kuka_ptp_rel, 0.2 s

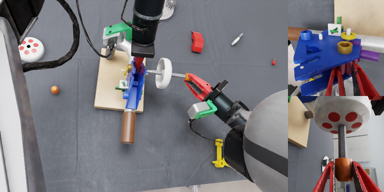R joints -5 130 -37 -124 -56 0, 374 -88 185, 77 61 -17, 24 -4 97, 20. L joints -41 166 -91 -15 91 -157, 412 66 207, -29 -5 -96, 95 -14 -28, 12. Camera 153 198 700, 31 -25 -92, -10 -97 24

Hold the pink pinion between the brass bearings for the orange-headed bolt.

R: GRIP(0.0)
L: PTP_REL {A1 0.19, A2 -0.13, A3 0.37, A4 0.15, A5 -0.11, A6 -0.22}
L: GRIP(0.0)
